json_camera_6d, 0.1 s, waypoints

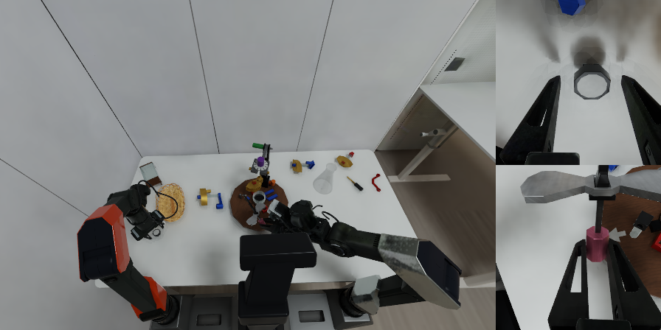R 53 194 708, -74 5 67, 49 -65 59, 16. L -357 261 826, 3 62 79, 65 -61 45, 48. Camera 831, -2 -62 -79
{"right": {"position": [0.053, 0.194, 0.708], "rotation": [-0.459, -0.762, -0.456, 0.489, -0.646, 0.587], "gripper": 0.016}, "left": {"position": [-0.357, 0.261, 0.826], "rotation": [-0.756, -0.501, 0.422, 0.654, -0.606, 0.452], "gripper": 0.048}}

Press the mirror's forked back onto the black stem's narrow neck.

{"right": {"position": [0.054, 0.195, 0.707], "rotation": [-0.468, -0.754, -0.460, 0.485, -0.655, 0.580], "gripper": 0.000}, "left": {"position": [-0.356, 0.261, 0.827], "rotation": [-0.755, -0.503, 0.421, 0.655, -0.605, 0.453], "gripper": 0.005}}
